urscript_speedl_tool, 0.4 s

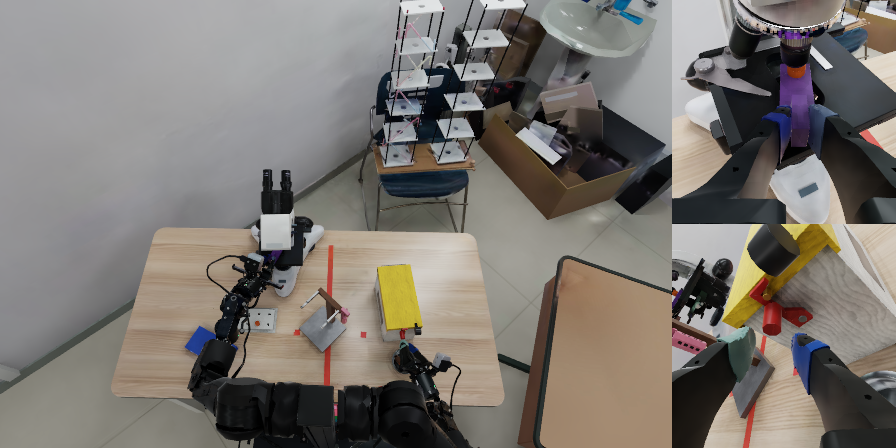R 212 1192 322, -28 18 94, 69 72 6, 25. L -191 1116 566, 40 26 88, 91 -1 -42, 10. Camera 1325, 1 85 52, 100 -1 0

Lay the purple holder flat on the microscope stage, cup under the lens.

speedl(in_tool([0.000, 0.000, 0.000, 0.00, 0.00, 0.00]), a=5) # right
rq_move(189) # right
speedl(in_tool([-0.001, -0.001, 0.000, 0.00, 0.01, 0.00]), a=5) # left
rq_move(200) # left
